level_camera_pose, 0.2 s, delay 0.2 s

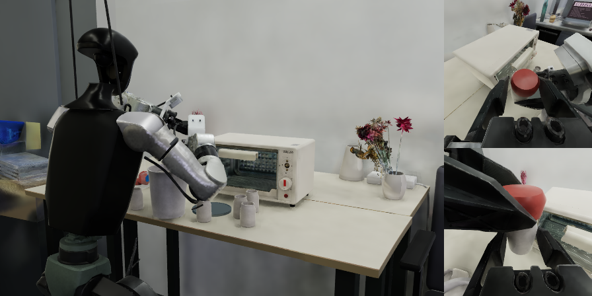R -86 242 1303, -12 22 97, 99 2 12, 41. L -88 189 1298, 90 42 7, 7 0 -100, 42. Camera 412, 0 18 98, 100 0 0
R479561576488522597599502512041 L478547574590542507507500400042

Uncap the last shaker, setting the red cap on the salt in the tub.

R479561576488522597599502512030 L478547575590542508509500400030
